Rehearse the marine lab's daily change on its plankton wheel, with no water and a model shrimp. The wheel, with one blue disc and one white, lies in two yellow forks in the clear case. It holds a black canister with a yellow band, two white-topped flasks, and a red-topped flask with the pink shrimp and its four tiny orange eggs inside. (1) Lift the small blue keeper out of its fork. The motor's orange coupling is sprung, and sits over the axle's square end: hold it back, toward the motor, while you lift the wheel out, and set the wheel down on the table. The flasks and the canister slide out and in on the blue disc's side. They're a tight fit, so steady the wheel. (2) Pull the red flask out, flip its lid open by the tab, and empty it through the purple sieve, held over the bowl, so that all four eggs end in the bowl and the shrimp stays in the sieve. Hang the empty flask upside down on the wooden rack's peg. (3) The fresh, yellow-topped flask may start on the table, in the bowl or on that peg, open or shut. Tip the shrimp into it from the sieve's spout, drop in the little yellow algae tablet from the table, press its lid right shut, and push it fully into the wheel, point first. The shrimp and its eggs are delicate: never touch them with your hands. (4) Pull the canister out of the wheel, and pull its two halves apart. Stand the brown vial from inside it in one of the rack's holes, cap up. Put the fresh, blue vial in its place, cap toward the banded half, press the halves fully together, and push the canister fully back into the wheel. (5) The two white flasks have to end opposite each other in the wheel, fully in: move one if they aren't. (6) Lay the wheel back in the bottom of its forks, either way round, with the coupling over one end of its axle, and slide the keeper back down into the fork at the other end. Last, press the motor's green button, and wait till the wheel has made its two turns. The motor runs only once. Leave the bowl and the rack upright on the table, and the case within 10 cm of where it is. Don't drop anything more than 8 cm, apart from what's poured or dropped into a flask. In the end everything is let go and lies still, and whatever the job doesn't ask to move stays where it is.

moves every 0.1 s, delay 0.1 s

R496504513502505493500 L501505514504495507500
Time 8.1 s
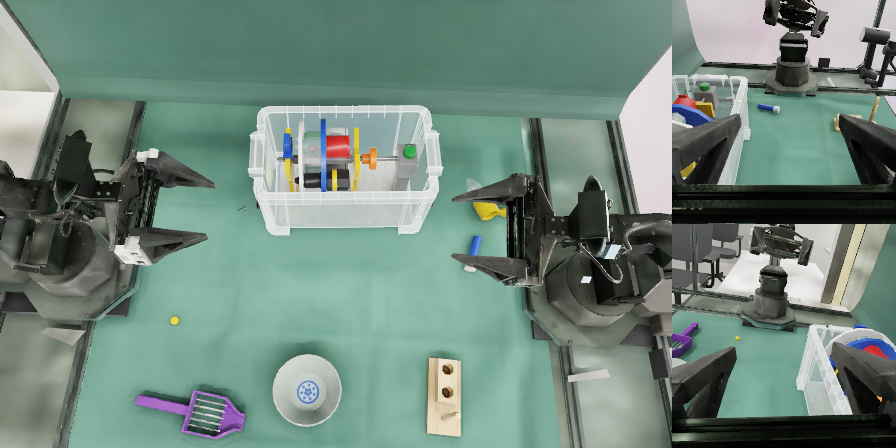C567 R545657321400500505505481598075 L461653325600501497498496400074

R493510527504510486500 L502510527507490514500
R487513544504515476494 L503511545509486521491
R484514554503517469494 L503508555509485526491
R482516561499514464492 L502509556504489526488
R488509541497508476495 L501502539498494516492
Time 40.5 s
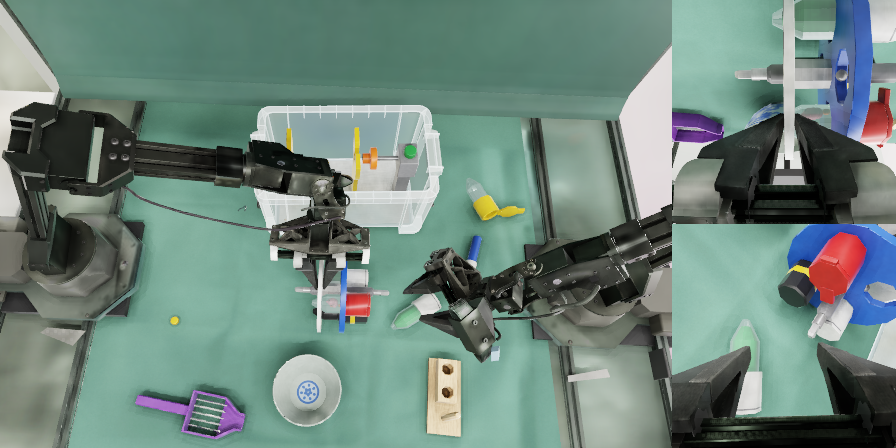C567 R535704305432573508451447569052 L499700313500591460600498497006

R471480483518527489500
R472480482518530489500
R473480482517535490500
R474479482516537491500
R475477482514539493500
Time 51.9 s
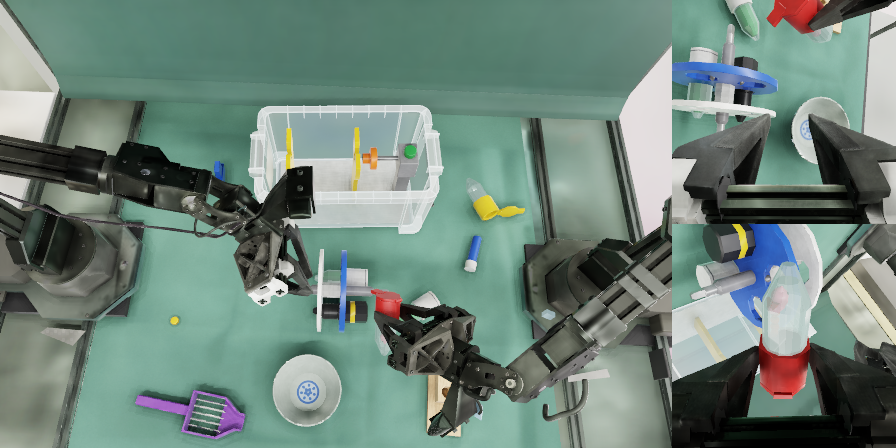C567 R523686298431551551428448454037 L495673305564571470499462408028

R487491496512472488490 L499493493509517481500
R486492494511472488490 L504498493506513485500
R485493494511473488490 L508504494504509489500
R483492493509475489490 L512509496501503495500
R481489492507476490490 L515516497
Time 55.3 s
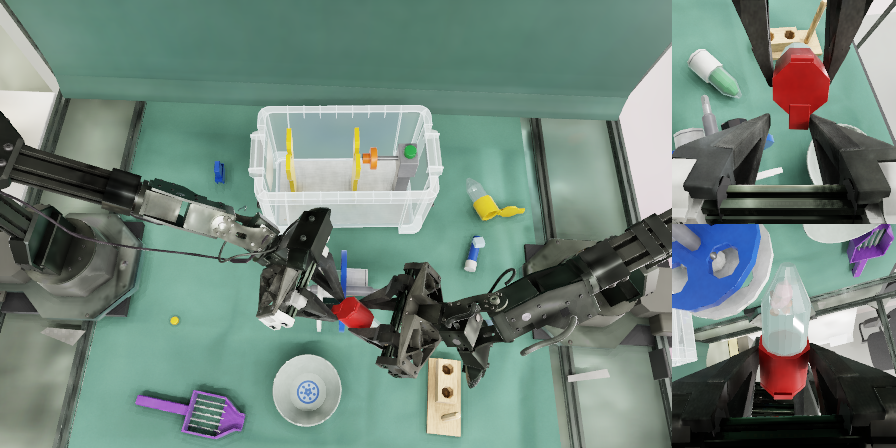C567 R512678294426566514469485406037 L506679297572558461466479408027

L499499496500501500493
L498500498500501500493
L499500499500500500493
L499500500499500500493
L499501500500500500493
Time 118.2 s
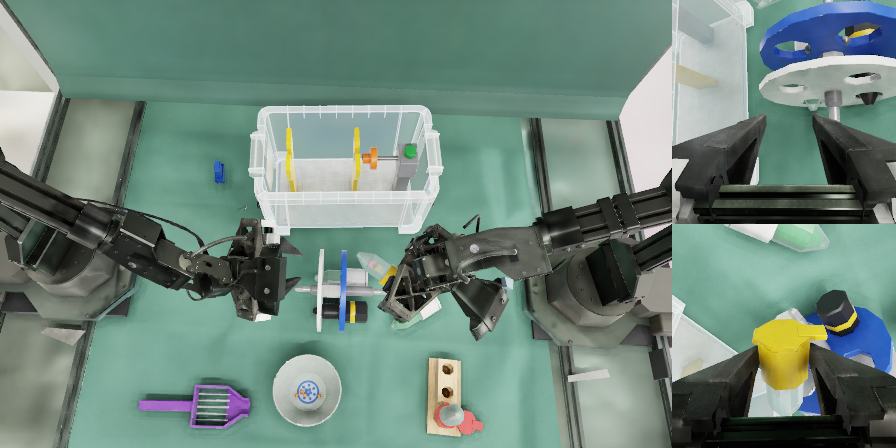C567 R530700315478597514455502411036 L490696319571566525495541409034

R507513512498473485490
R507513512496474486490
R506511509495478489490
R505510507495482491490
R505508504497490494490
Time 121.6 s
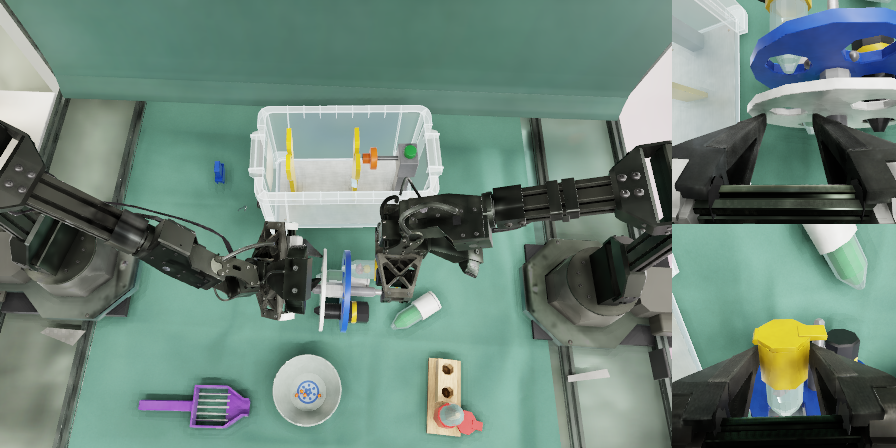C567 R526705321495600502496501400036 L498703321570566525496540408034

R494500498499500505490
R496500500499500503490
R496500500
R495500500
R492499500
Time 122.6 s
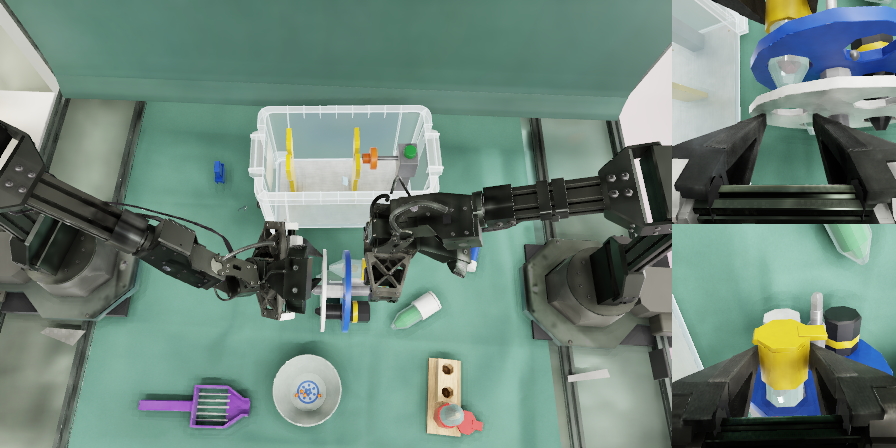C567 R520705321491600501496500400036 L498703321570566525496540408034

R490498500
R490499500
R489498500
R489498500
R489498500
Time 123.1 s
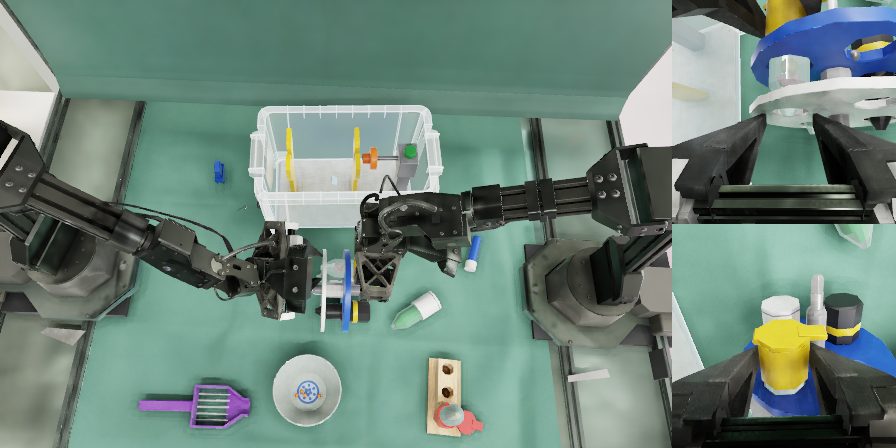C567 R517704321491600501496500400036 L498703321570566526496540408034

R489498500
R489498500
R487498500
R485498500500501503490
R500500500500500500490 L502498498
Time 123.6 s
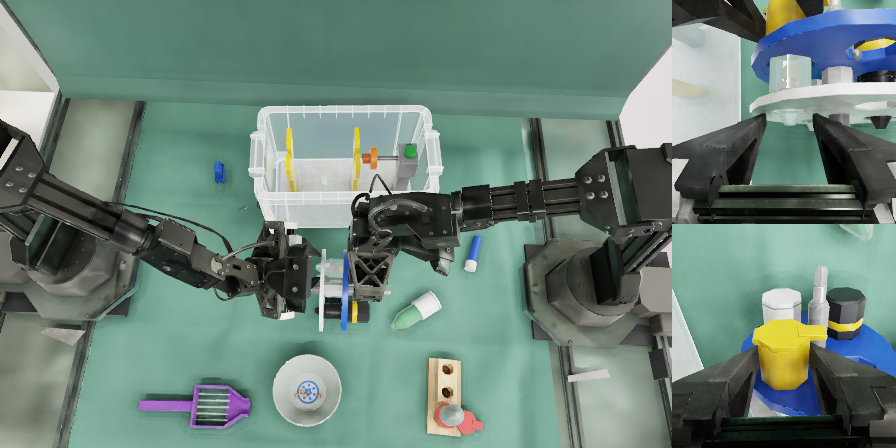C567 R515704321494600501496501400036 L498704321570567526496540408034

R500500500 L501498498
R498499499 L501498499
L502498499
R498499500500500501520 L501498498
R499500500500500501520 L501498499
R498499499500500501517 L501498499
L501498499
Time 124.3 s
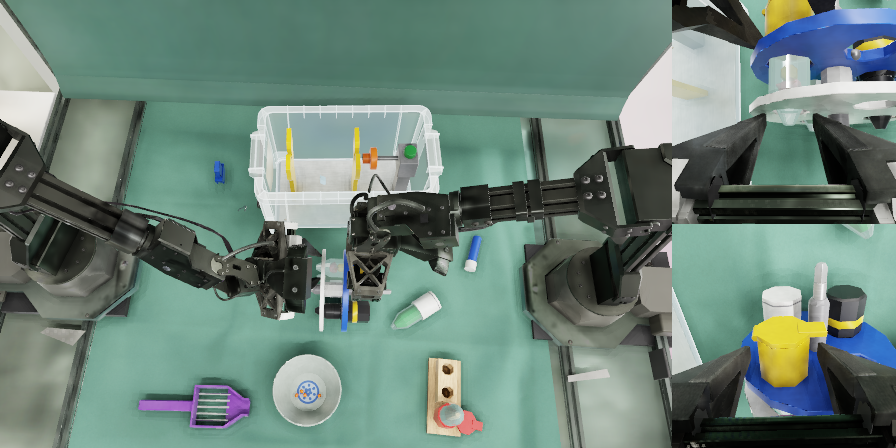C567 R515704321493600501496501400053 L498703321570567526496540408034

hold
L501498499
hold
L491491496500499500500
L483482491500498499500
R500485500 L479479483500486494500
R502470500 L478483475500475490500
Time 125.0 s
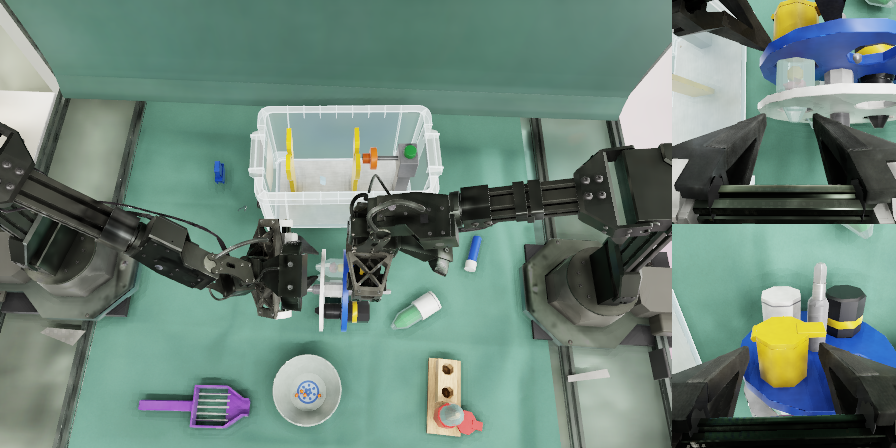C567 R515704321494600501496501400054 L495698320570565530504538408034

R517465499493511499500 L483489470501467487500
R532466499487523498500 L489490470502465485500
R544476501481533496500 L494496471502463485500
R550485503479538495500 L497499470502463486500
R550492501477540494500 L502504469501462486500
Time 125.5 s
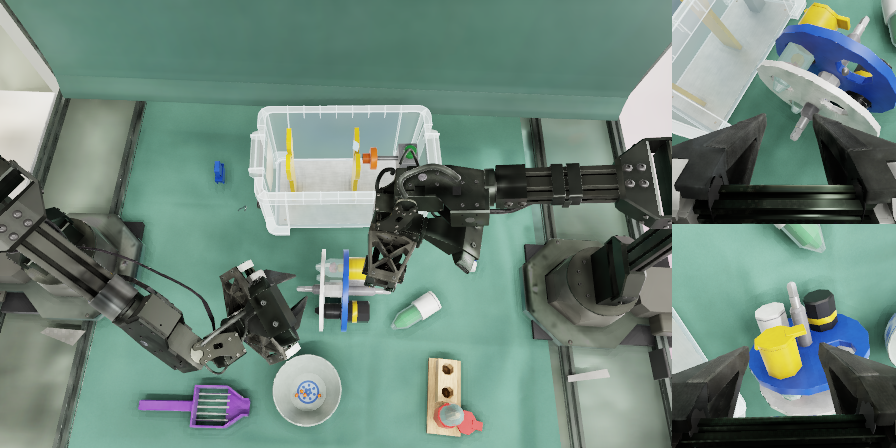C567 R527692319494599484463483409054 L491694307557550565560529426034

R547496498476540494500 L504507468501462485500
R543501498476540494500 L508512467501462485495
R539503499476540494500 L511515465501463485495
R535506499476541494500 L513517467501466487500
R533509498476541494500 L514518469501469488500
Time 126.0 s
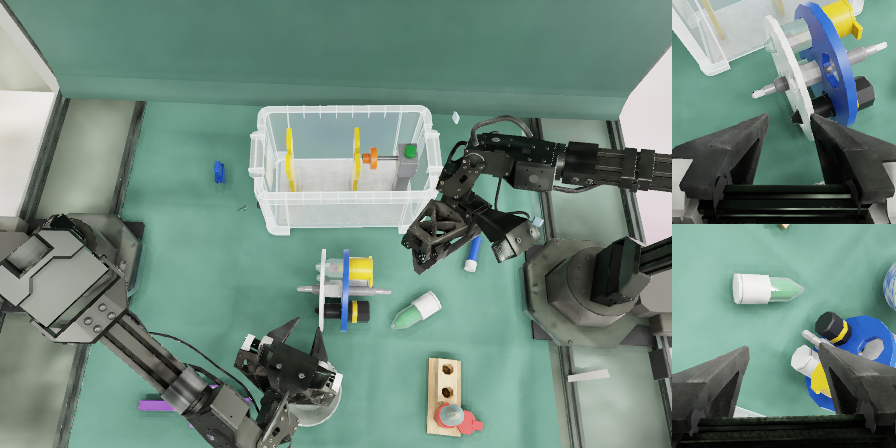C567 R546691319482589457418463457054 L496700293522542588595510472030

R529512498476541494500 L511516482501477491500
R525515498475541494500 L508515495500484494500
R522519499475542494500 L505509508500491496500
R520522499475542493500 L503506516500495498500
R516525499474542493500 L501502513
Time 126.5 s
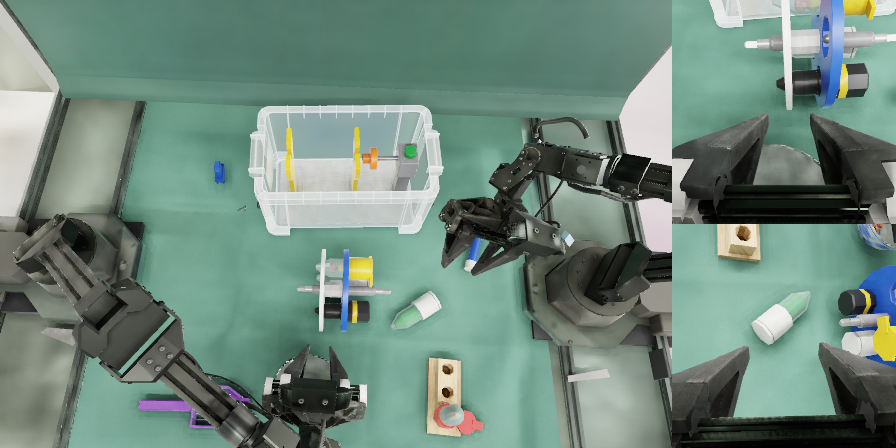C567 R557697318457573448410465525054 L499707289506541591600501494030

R514528500474542494500 L499500507
R510531501474542494500 L497497503
R508534501474542493500 L497495502
R502534498477536494500 L497496502
R497534496481530494500 L497495502
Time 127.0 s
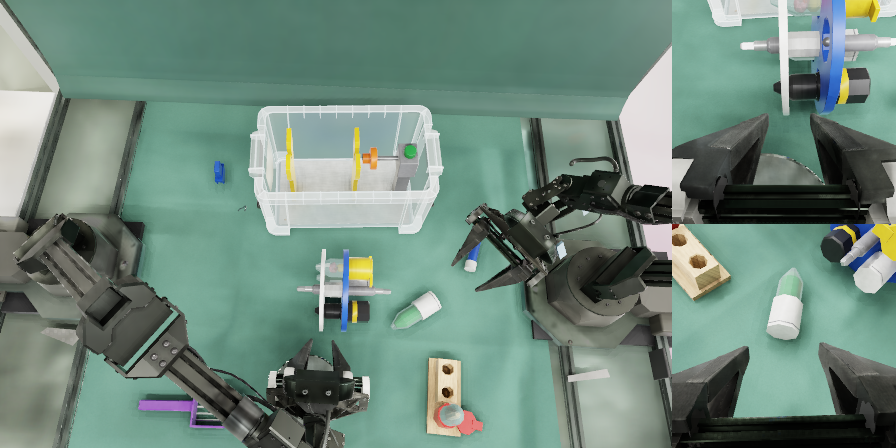C567 R560709319431559458441488580054 L500708291505541591600501494030

R493527493488518496500 L498494501
R491521490493508497500 L500494500
R495513492496503497500 L500495500
R501508494497502497500 L500496500
R503505497498502498500 L500497500
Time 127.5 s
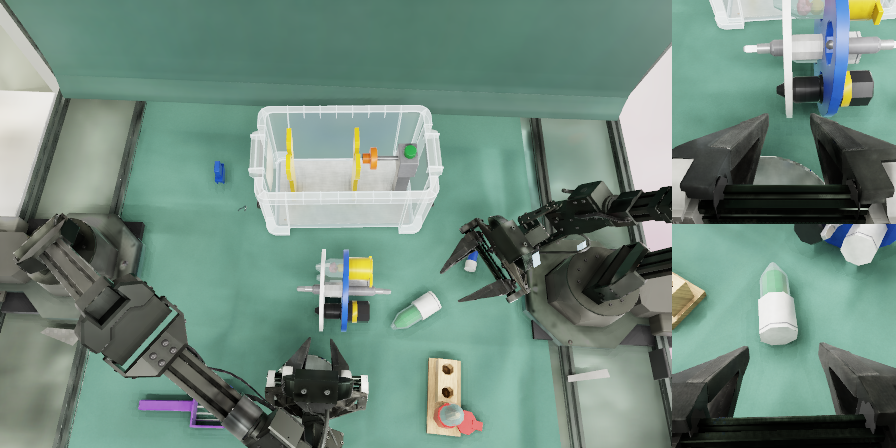C567 R556715318426557463453496588054 L499707291504541591600501495030

R504504496
R504505496
R505505496
R504504497
R503502498
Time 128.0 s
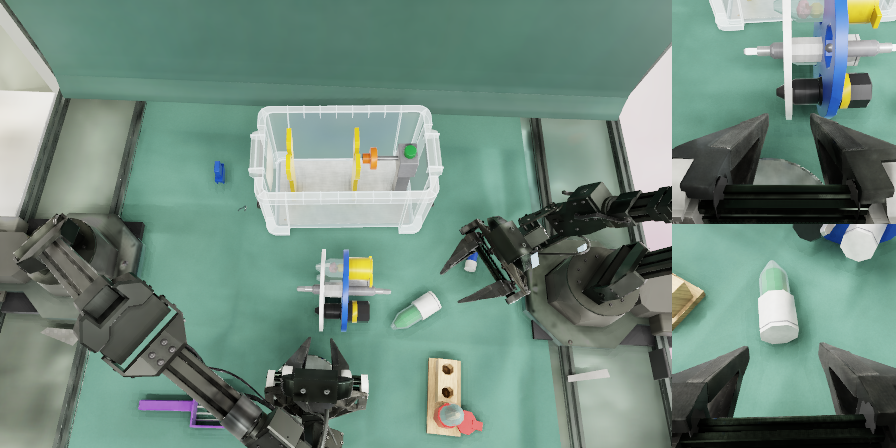C567 R557716317427557463454498589054 L499707291505541591600501495030

hold
hold
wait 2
R492504495501496498500
R483508491503493495500
R477511488503493496500
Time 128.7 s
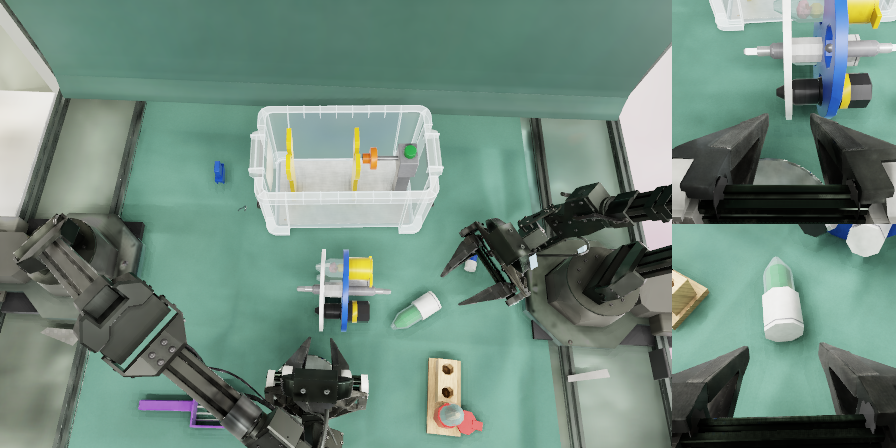C567 R555718315430560461451499587054 L499707291505541591600501495030

R476513488502496498500
R479512492
R481509494
R484507495
R486506495
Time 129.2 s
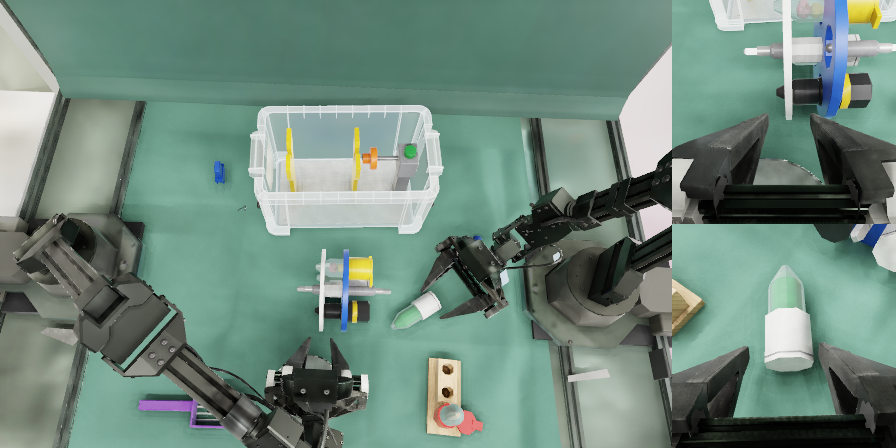C567 R548724311433562459448500585054 L499707291505541591600501495030

R490503497
R493500499
R494498501
R495498501
R496497500500499501460
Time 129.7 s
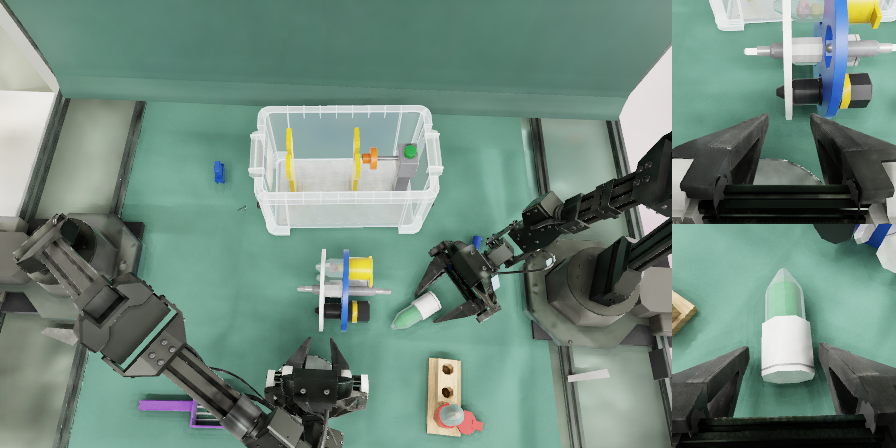C567 R546725310433562459448500586054 L499707291505541591600501495030

R496497500501499501460
R497498500500499501460
R498498500500500501466
R498498500500500500466
R499499501500500500466
